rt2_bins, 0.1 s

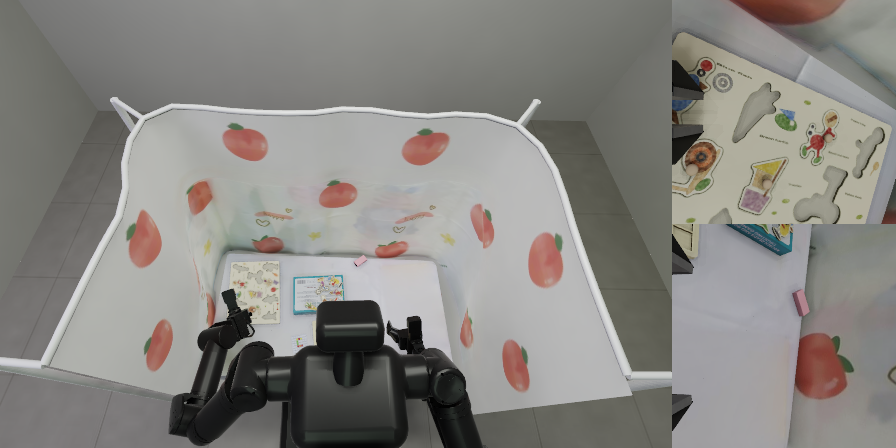R 251 -229 146, 80 12 -59, 14 -99 -1, 86. L 310 409 47, 44 19 -88, 39 -92 0, 20. Camera -112 40 1499, 51 -2 -86, -1 -100 1

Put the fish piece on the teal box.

0 128 128 128 128 128 128 50 128 130 127 128 128 128 207
